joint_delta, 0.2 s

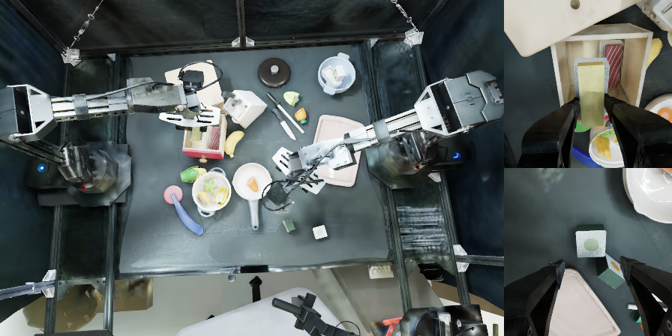R joints 9 4 28 -1 56 -35, -54 -135 69, 0 2 -100, 70 71 2, 55. L joints 13 0 20 5 69 -71, 89 142 135, 8 0 -100, -14 -99 -1, 25. Camera -235 -3 981, 23 -1 -97, -6 -100 -1

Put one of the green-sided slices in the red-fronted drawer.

R503517492503502493499 L500500500500500500475
